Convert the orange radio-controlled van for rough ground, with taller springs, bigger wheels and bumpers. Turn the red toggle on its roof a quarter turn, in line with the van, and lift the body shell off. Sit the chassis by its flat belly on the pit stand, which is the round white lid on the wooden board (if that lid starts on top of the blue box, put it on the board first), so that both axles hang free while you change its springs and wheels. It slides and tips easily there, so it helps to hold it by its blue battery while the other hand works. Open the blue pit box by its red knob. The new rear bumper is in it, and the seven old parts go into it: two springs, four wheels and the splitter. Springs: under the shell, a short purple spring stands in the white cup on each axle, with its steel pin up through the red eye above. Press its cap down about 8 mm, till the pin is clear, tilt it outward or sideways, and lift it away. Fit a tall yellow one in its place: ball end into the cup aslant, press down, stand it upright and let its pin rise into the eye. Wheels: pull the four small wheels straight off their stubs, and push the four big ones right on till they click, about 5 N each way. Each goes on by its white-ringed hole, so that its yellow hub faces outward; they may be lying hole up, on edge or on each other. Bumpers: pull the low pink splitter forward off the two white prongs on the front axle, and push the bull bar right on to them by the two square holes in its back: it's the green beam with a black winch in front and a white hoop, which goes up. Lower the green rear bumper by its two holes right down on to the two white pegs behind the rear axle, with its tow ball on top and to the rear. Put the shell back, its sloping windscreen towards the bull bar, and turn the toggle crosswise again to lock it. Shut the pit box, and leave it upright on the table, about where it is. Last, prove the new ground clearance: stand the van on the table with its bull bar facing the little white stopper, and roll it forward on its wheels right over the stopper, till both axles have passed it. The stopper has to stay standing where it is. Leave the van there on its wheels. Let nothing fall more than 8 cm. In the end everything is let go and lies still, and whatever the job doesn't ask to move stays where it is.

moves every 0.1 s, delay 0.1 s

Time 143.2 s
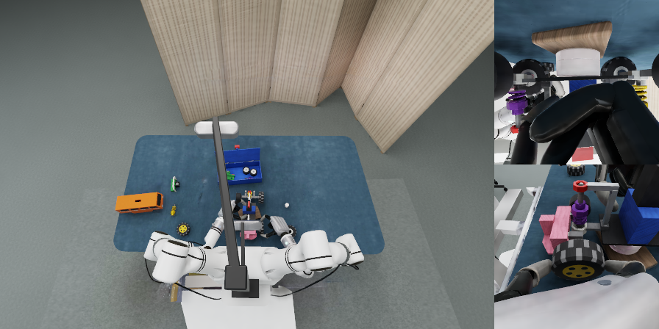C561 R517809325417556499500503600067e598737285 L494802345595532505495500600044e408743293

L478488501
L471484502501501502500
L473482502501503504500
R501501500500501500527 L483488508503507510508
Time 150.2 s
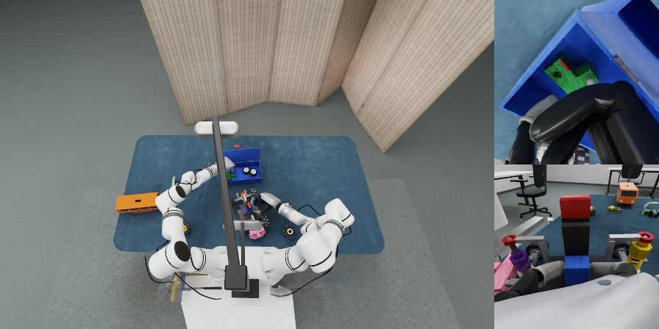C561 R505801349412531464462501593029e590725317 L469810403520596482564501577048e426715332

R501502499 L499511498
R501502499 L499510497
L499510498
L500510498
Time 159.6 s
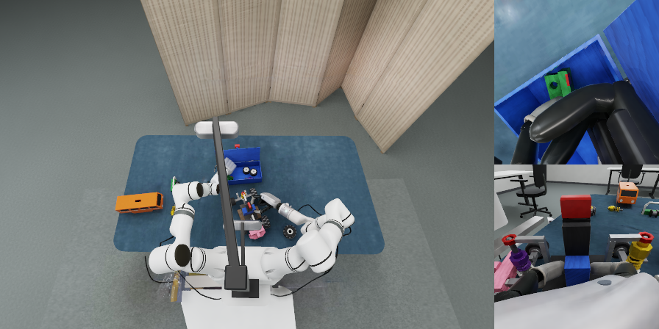C561 R505801349412532464462501593029e590725317 L466814405489599493544511589031e444709335

L518498501500508500490
L519499502500508500490
L518499503501508500490
L515499503501506500490
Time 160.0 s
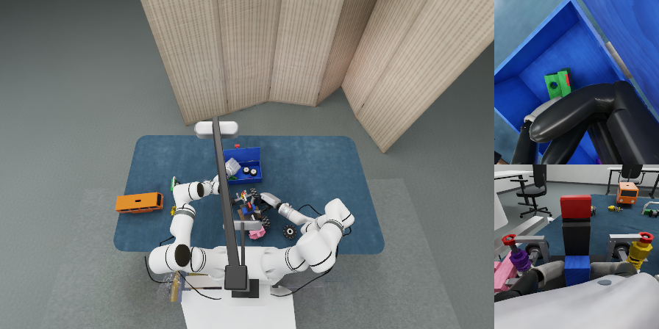C561 R505801349412532464462501593029e590725317 L473814405488599493553512584031e445710335

L512500502501505500490
L507500501501503500522
L502500501500501500522
L501500501500500500517
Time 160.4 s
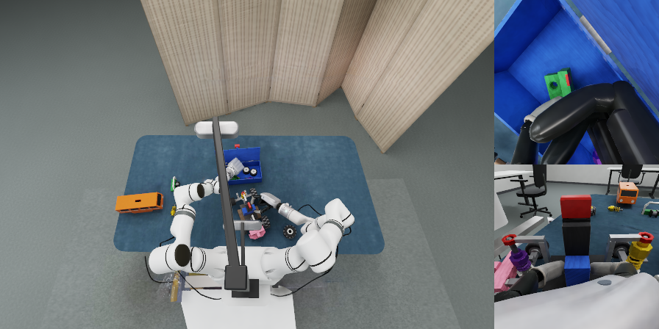C561 R505801349412532464462501593029e590725317 L477814405488599494558512580035e445711335

L500497504501500500505
L500497504
L500497504
L500497503
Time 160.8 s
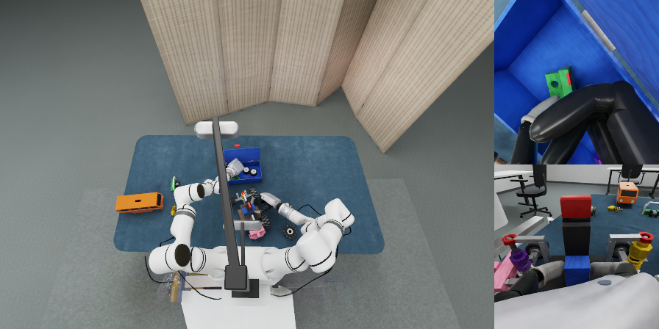C561 R505801349412532464462501593029e590725317 L477815405488599493558513580041e445711335

L500489502
L500481502
L493483503501498497500
L487491501500497495500
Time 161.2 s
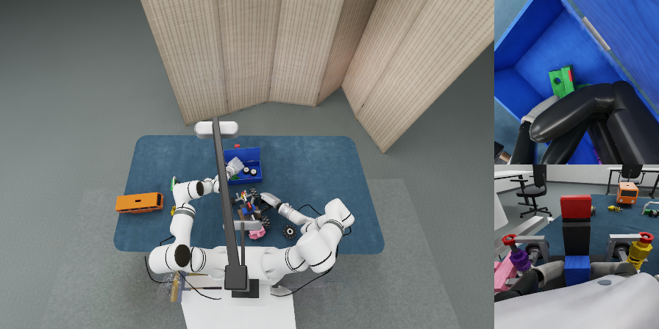C561 R505801349412532464462501593029e590725317 L477810405489599494558512581041e444707336

L486497499499498495500
L489497500500498496500
L491498500500498497500
L492499500500499497500
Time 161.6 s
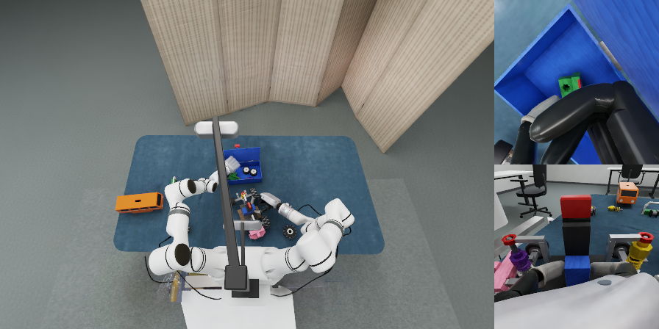C561 R505801349412532464462501593029e590725317 L472809405495600493556509582041e437706336

L492499501500499497500
L491499500500498497500
L493499500
L496499501
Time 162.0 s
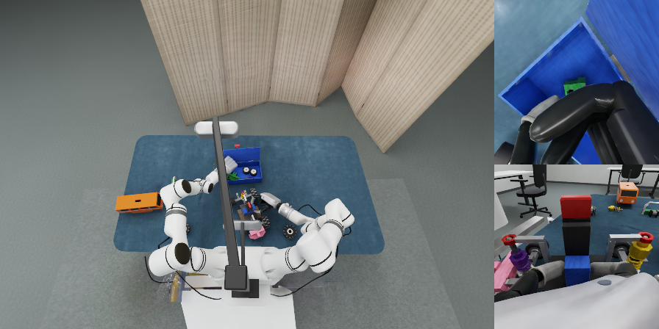C561 R505801349412532464462501593029e590725317 L469809404499600492555507583041e433706335

hold
hold
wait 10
L499506498499497496500
L498511496498494493500
